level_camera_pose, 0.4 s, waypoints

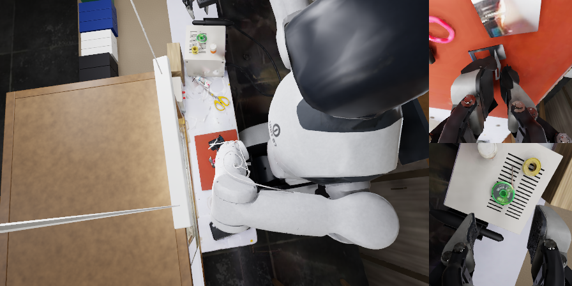R -62 796 737, 15 92 -36, -92 0 -38, 56. L 67 1081 161, 0 100 0, 90 0 44, 4. Camera 1094, 0 97 24, 100 0 0
R484699434515592464408500462056 L517770290500600500590500544004

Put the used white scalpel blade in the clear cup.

L517754290500600500590500544000
